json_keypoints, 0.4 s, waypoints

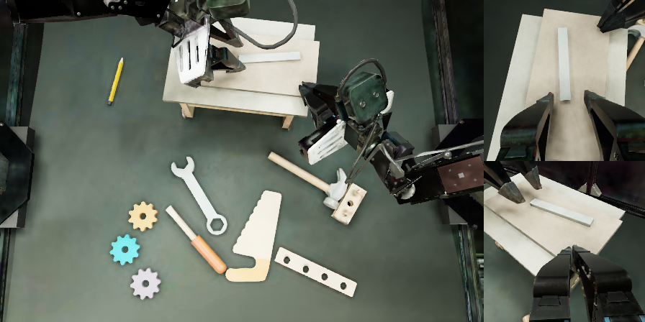R 117 -115 155, 77 53 -35, 57 -82 1, 0. L 167 -10 171, 2 -67 -74, -100 -5 2, 33. Camera -113 -10 711, 20 -1 -98, -1 -100 1
{"right": {"points": [24.4, -179.2, 196.9, 111.0, -107.1, 154.6, 122.5, -123.5, 154.8]}, "left": {"points": [164.0, 70.4, 260.3, 140.4, -11.4, 171.7, 193.5, -8.6, 170.9]}}

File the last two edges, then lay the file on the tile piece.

{"right": {"points": [22.6, -179.7, 194.3, 108.0, -107.4, 149.9, 119.6, -123.7, 150.3]}, "left": {"points": [167.4, 67.8, 247.8, 143.2, -14.2, 159.3, 197.5, -11.1, 158.3]}}
